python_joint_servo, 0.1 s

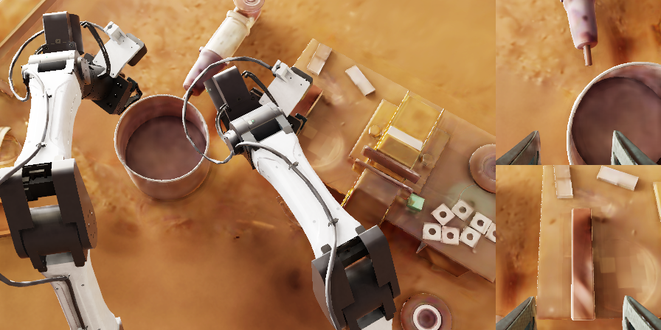R joints 40 132 119 -54 34 56, 466 38 241, 61 -23 -76, -38 -93 -2, 58. L joints 19 121 98 -47 24 42, 478 329 210, 43 -27 -86, -46 -89 5, 48. Camera 4 6 1226, 34 7 -94, 20 -98 0
right.servo_j([0.696, 2.297, 2.070, -0.950, 0.598, 0.971])
right.gripper.move(0.058)
left.servo_j([0.338, 2.110, 1.717, -0.828, 0.413, 0.731])
left.gripper.move(0.048)

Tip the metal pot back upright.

finish()
